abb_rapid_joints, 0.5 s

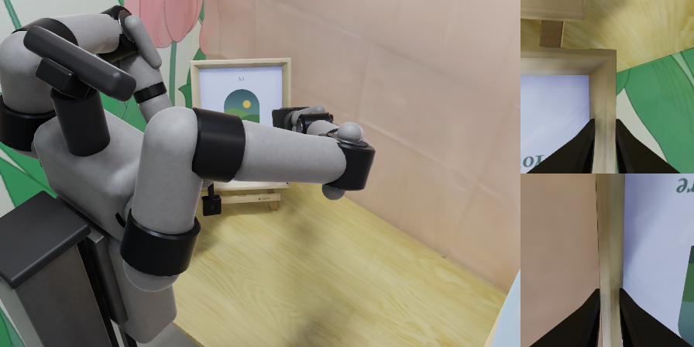R joints -64 23 -83 -78 -105 -6 -1, 537 69 237, 53 64 -56, -74 67 5, 15. L joints -74 17 -124 -103 -40 72 -76, 351 187 146, 34 65 -68, -83 55 12, 16. Camera -323 -573 1097, 55 46 -69, 65 -76 0
T_ROB_R: MoveAbsJ [-63.8,23.3,-83.0,-77.8,-105.2,-5.9,-1.5], vmax, fine, tool0;
T_ROB_R: g_MoveTo 15.4;
T_ROB_L: MoveAbsJ [-73.9,16.6,-124.1,-103.1,-40.0,72.3,-76.4], vmax, fine, tool0;
T_ROB_L: g_MoveTo 16.3;

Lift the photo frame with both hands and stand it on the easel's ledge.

T_ROB_R: MoveAbsJ [-62.5,20.9,-82.3,-74.5,-106.9,-5.4,0.1], vmax, fine, tool0;
T_ROB_R: g_MoveTo 0.0;
T_ROB_L: MoveAbsJ [-70.6,18.8,-122.5,-101.2,-44.7,70.6,-77.7], vmax, fine, tool0;
T_ROB_L: g_MoveTo 0.0;
